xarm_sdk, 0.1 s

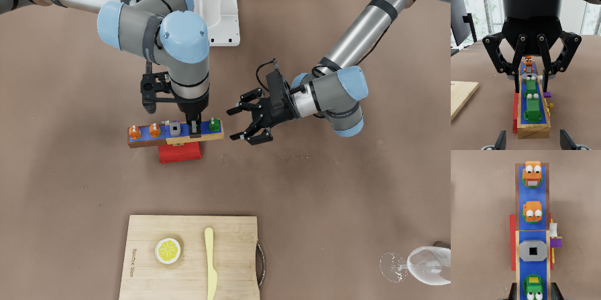R 489 -25 131, 0 -1 -100, -100 -6 0, 46. L 484 68 116, 6 -87 -49, -100 -6 -1, 71. Camera 848 10 803, -39 5 -92, 5 100 4
right.set_servo_cartesian([488.8, -25.2, 130.6, -180.0, -0.4, -86.6])
right.set_gripper_position(450)
left.set_servo_cartesian([484.2, 68.1, 116.5, -178.6, -60.6, -87.8])
left.set_gripper_position(685)

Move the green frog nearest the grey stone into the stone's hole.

right.set_servo_cartesian([488.9, -25.1, 130.6, -180.0, -0.4, -86.6])
right.set_gripper_position(445)
left.set_servo_cartesian([484.1, 57.3, 109.4, -178.5, -60.2, -88.1])
left.set_gripper_position(680)
